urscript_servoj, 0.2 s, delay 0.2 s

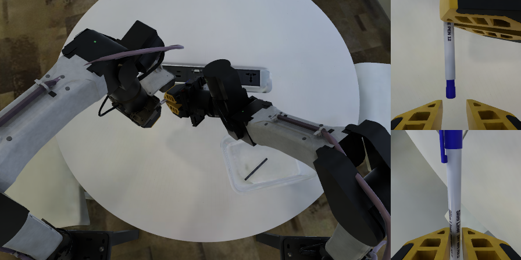R joints 38 114 64 17 -28 103, 357 71 99, 29 83 -47, -61 -22 -76, 8. L joints -31 105 91 -74 4 5, 298 121 136, 1 -8 -100, -58 -81 6, 20. Camera 71 -8 725, 31 2 -95, 3 -100 -1
servoj([0.6582, 1.9822, 1.1176, 0.2894, -0.4903, 1.7980]) # right
rq_move(234) # right
servoj([-0.5385, 1.8324, 1.5962, -1.2864, 0.0682, 0.0871]) # left
rq_move(201) # left

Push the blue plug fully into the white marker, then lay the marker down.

rq_move(255) # right
servoj([-0.5252, 1.8072, 1.5756, -1.2835, 0.0833, 0.0955]) # left
rq_move(199) # left
